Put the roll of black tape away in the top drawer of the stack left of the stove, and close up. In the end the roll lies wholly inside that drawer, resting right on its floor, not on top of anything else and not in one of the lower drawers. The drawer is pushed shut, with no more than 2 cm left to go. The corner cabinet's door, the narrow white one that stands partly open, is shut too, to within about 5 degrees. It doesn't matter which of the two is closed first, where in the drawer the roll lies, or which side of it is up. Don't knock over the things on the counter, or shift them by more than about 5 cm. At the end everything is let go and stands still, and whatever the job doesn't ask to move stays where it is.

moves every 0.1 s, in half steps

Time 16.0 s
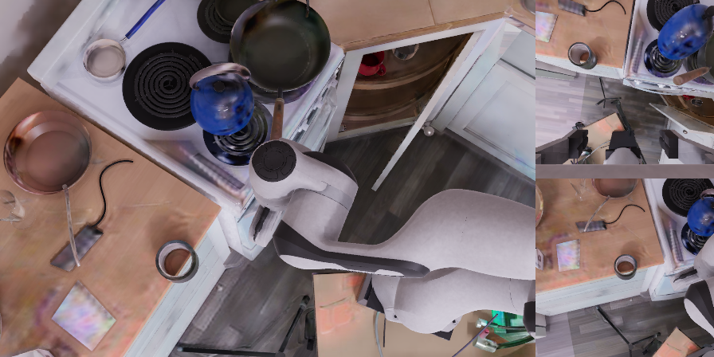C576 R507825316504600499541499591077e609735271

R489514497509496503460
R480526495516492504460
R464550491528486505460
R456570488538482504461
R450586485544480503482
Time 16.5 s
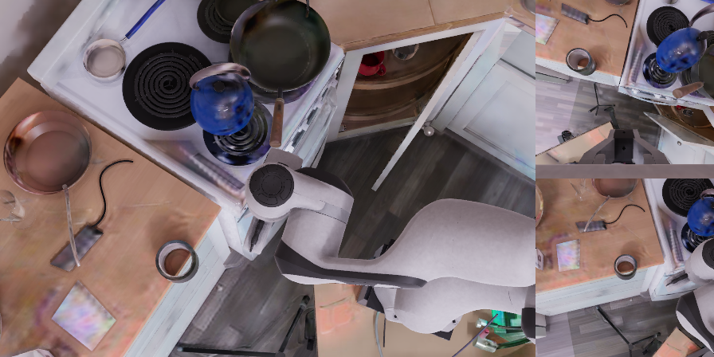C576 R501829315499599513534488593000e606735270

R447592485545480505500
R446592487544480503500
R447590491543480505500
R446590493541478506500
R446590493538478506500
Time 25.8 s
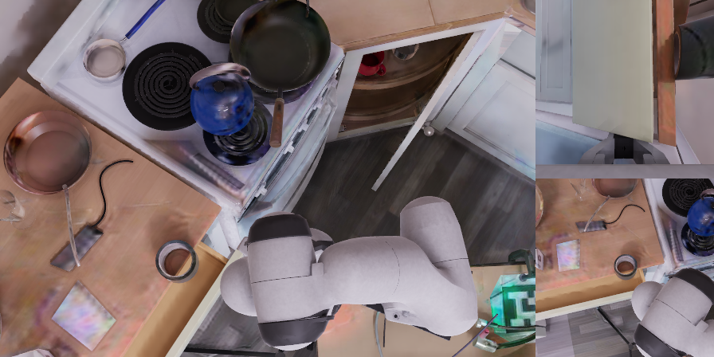C576 R485913306423542547465409524000e508773273

R526510386475476474500
R525510388478476476500
R522508388480476481500
R518508392483476486500
R514506394486476489500
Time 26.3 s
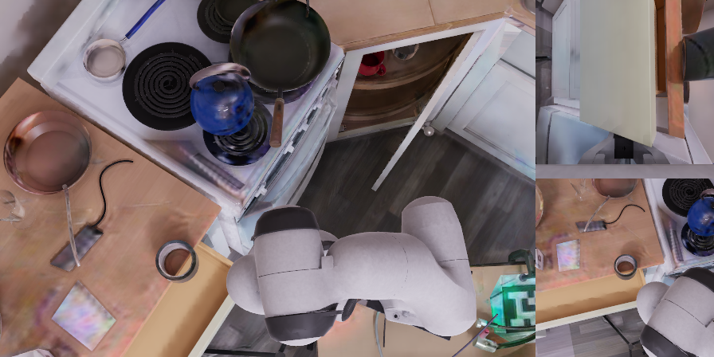C576 R494913300428554543455416531000e511768275

R508506425487482493500
R502506452487486496500
R498506473489490497500e500496525
R495506479490492499500e499496530
R501502487491494497500
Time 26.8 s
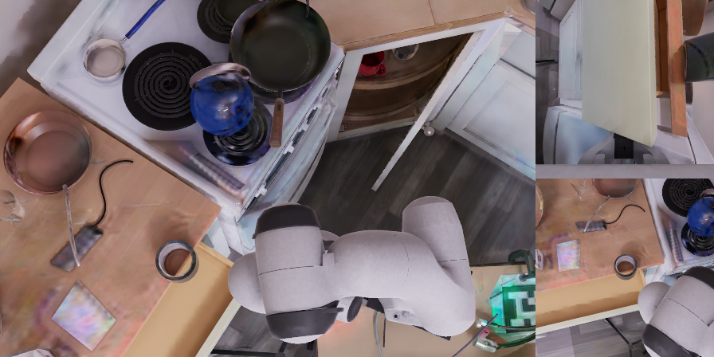C576 R497914298429557541454418533000e511767276

R507498496493496499500
R510496501494496497500
R511494505496496499500
R513492507
R513490510
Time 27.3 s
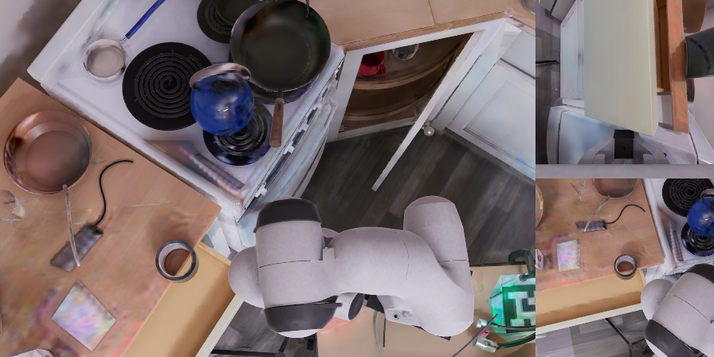C576 R498914299429558541453418534000e511767278

R512488514497496500500e506486531
R512488517e508486532
R509490511
R506492506
R503494500
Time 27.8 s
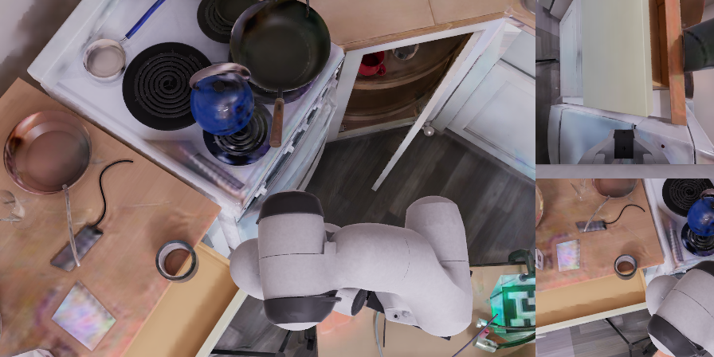C576 R500913302430558542454419535000e512766281

R500494497
R499494496
R501494499
R500496500
hold
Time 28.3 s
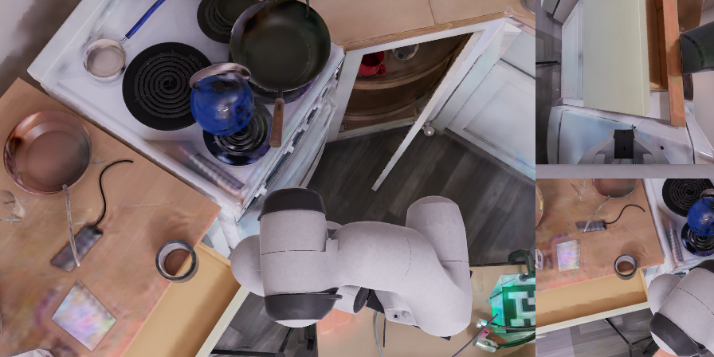C576 R500912302429558539453419535000e512765282

hold
hold
hold
hold
R501474501500504497540
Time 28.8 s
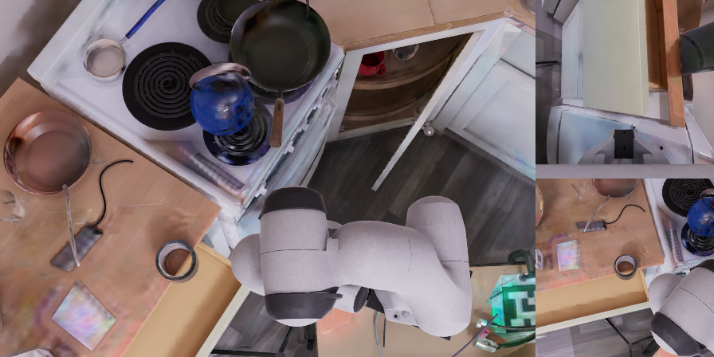C576 R500912302429558539453419535004e514764282

R506446506497508497540
R510402513496512493536
R513366518494516492514
R509350522497516486500
R506348523500514483500
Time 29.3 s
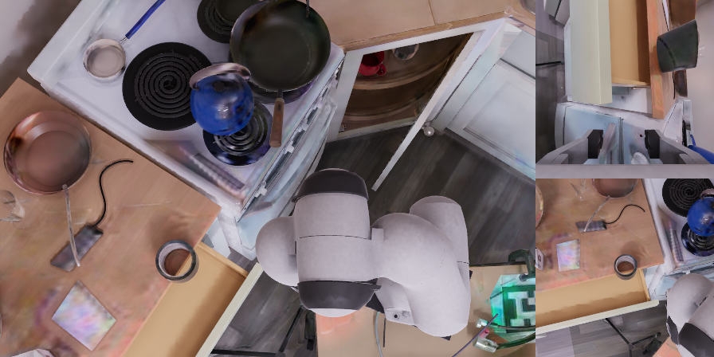C576 R501897304434563541449423538045e528748285

R496372516505506477500
R486398509508500472500
R476428502511494463500
R469448498512490459500
R459460497512486456500
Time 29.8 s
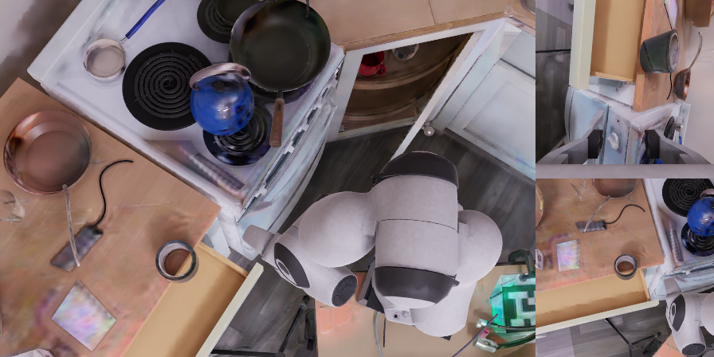C576 R498879305447572544432433528045e554733287

R450466497510486455500
R448468497510486455500
R446468495509484456500
R448468494506482459500
R449468492505480460500
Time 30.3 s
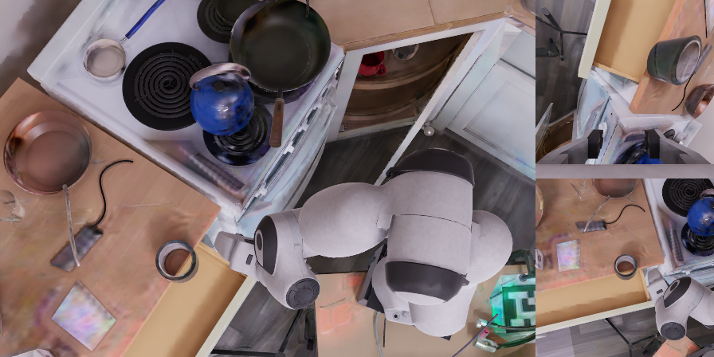C576 R490872305465581548411455511045e558732288

R449470492502478463500
R447470491501476465500
R446474490498474468500
R445478488497472469500
R443482487495470473500
